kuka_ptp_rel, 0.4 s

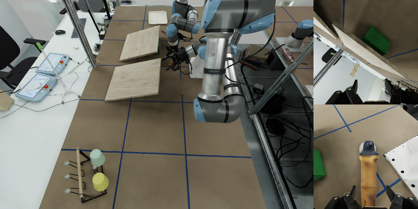R joints 16 -40 95 -123 107 194, 254 -52 90, -18 -29 -94, -86 52 1, 83. L joints 1 -101 -134 -61 -29 36, 351 242 232, 87 14 -47, -38 80 -46, 75. Camera 374 1121 1000, 3 -57 -82, -100 -3 -1

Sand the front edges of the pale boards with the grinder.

R: PTP_REL {A1 -0.56, A2 -1.07, A3 -1.05, A4 2.23, A5 -0.72, A6 0.71}
L: GRIP(75.1)
